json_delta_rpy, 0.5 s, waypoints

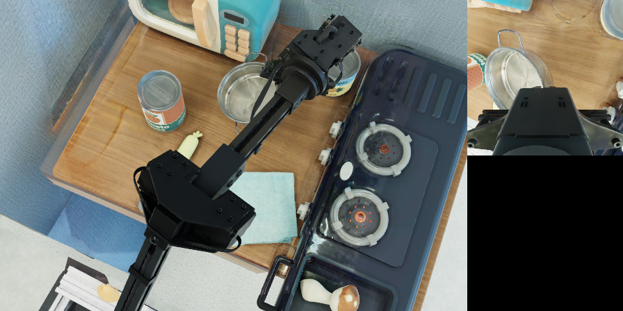R 426 -39 106, -13 30 -95, 29 -90 -32, 7. Camera 103 -118 771, 29 15 -94, 44 -90 0

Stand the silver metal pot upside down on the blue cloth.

{"arm": {"position": {"x": -43.2, "y": 0.6, "z": 26.1}, "rotation": {"roll": -32.7, "pitch": -9.1, "yaw": 2.2}, "grip": 0.00}}
